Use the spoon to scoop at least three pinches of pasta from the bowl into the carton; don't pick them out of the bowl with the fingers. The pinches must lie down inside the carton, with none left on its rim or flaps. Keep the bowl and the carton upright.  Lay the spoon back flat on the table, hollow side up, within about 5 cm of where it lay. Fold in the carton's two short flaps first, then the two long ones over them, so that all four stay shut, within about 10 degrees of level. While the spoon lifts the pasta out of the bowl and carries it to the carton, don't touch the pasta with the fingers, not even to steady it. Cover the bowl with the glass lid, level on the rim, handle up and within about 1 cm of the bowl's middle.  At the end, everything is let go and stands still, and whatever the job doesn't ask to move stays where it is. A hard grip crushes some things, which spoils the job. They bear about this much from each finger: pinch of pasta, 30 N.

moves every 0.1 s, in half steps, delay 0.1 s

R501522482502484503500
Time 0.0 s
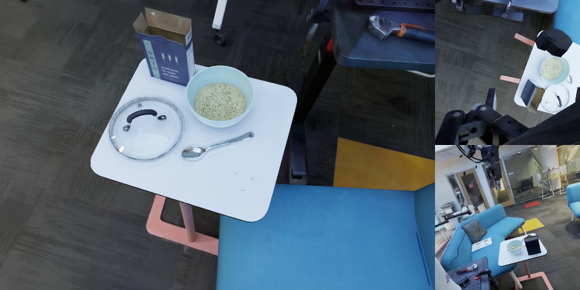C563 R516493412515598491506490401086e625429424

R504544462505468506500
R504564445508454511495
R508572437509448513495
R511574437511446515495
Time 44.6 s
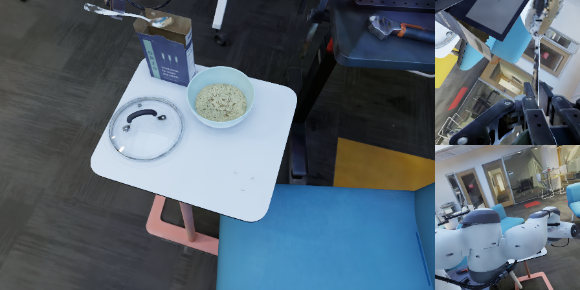C563 R451586362511522403552415487011e547523465

R497512490
R500512493509498499491
R501512494509498499491
R500512497509498499491
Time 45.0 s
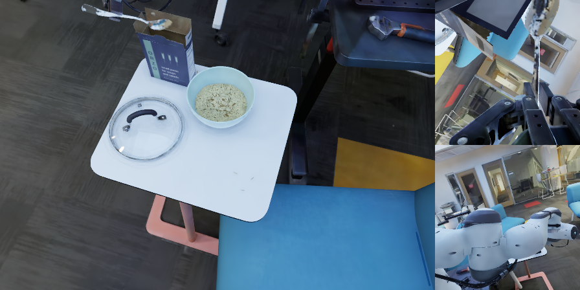C563 R451586361511519402551415489011e546524463

R502514499510498497491
R502514499510498497491
R503514498510498497491
R503514498510498497491
R503514498510498497491
R503514498510498497491
R503514498510498497491
R502512496509498499491
R500506497507498500491
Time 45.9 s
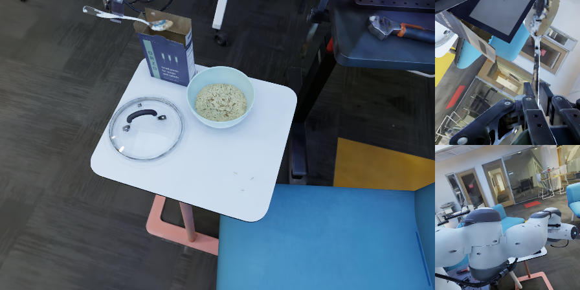C563 R451587361511520403551415488011e546523463

R499504498
R497504500
R498504501
R498506501
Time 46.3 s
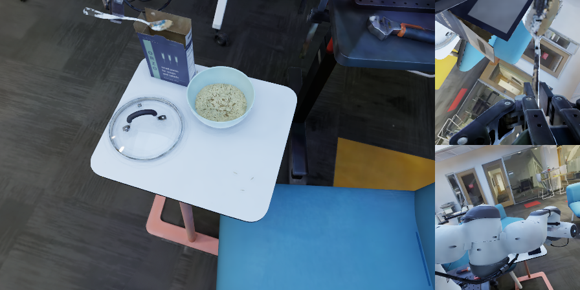C563 R451587360512522403551415487011e545521462

R497506500
R499504498
R499504498
R499504498
R499504498
R507500492515496507491
R512494486531494515491
R520488480544490523491
R529486479552486527491e493368490
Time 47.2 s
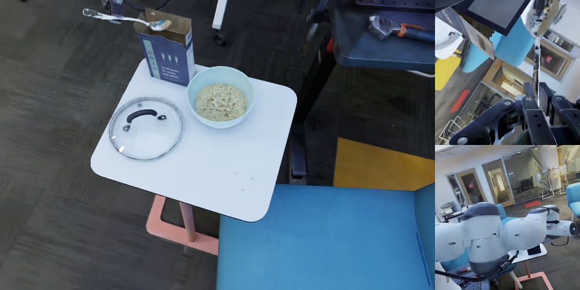C563 R451586359512530405556419481011e544516461

R537488483557486528491e495356484
R539494489560486528491
R542500494560488528491
R545504497559488526491
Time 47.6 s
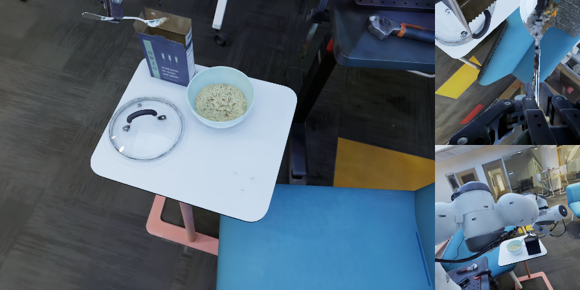C563 R453583354513554417568434468011e543499457

R549508499559490526491
R547512500559490526491
R552514499558486522491
R554516500557482520491
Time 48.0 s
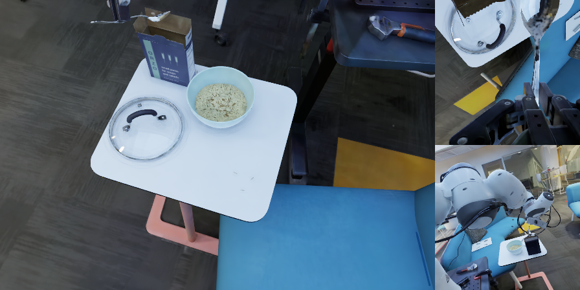C563 R458582352509575434578454458011e544484449

R554520500557482518491
R554524500557480518491
R554530500556480519491
R557534500555480517491
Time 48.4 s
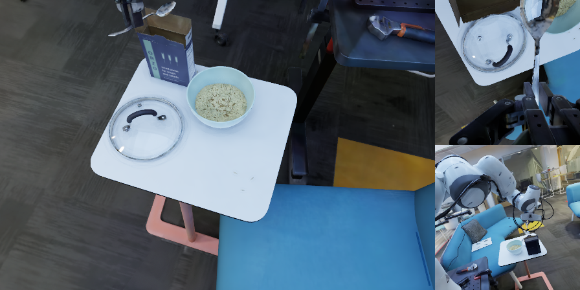C563 R462583350508589455585470457011e546473439

R557536503551482515491
R554536505545484514491
R551536509540486511491
R544532513528490504491
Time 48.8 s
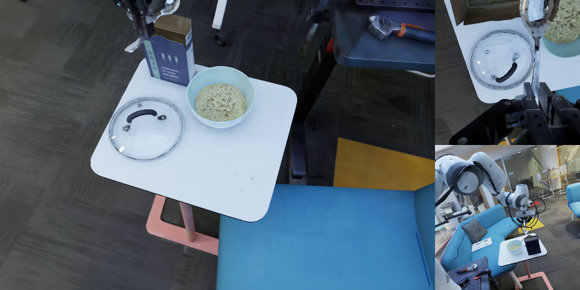C563 R467586348503597477591488461011e548466426

R541532515524492502491
R540534518523492501491
R543538515524490502491
R547538510524490502491
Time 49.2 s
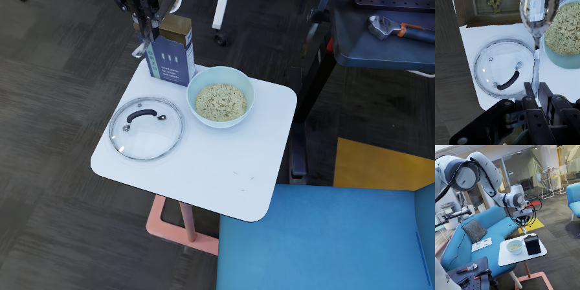C563 R469586348500599488593496463011e550463420

R549538506526490501491
R546534509520492500491
R538530512514496499491
R533528515510498497491
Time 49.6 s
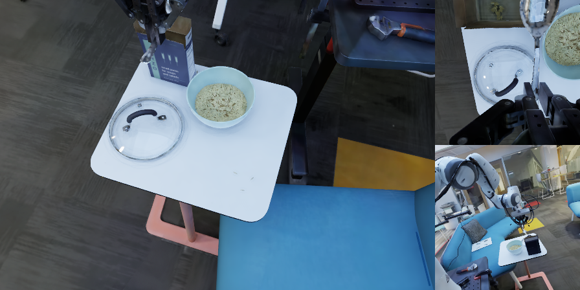C563 R471588347498600497594501467011e551463416

R530530518508498497491
R532530516506498495491
R532532514506498495491
R534532512506498495491
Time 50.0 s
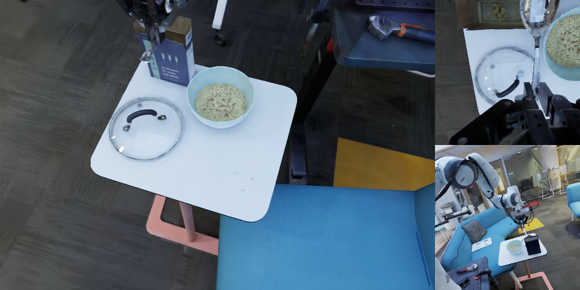C563 R471588348497600498594502467011e552462415

R533532511505498496491
R533530511505498496491
R533530511505498496491
R533530511505498496491
R533532511505498496491
R533532511505498496491
R529528509
R522522506
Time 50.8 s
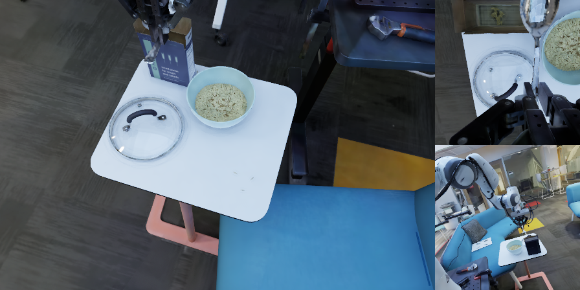C563 R472589349498600499594502467011e552462415

R521520505
R517516503
R511512502
R506508498
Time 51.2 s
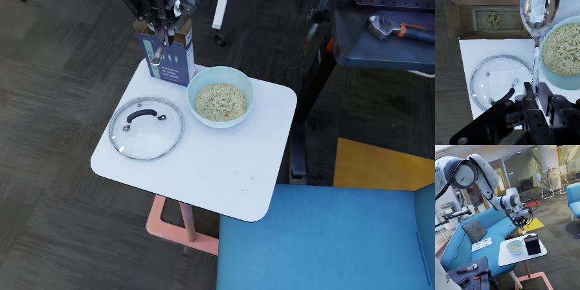C563 R474591350498600501595502468011e552462415

R506506498
R505506496
R505506496
R505506496
R505506496
R505506496
R505506496
R504504495
R502504493
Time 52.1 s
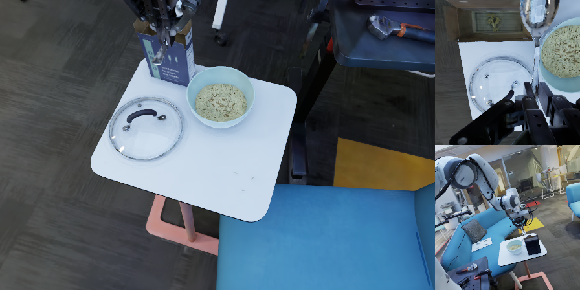C563 R475591350499600501595501468011e552462416

R501504494
R498504494
R496504495
R496504495
R504504485502484499491
R514506475503466498491
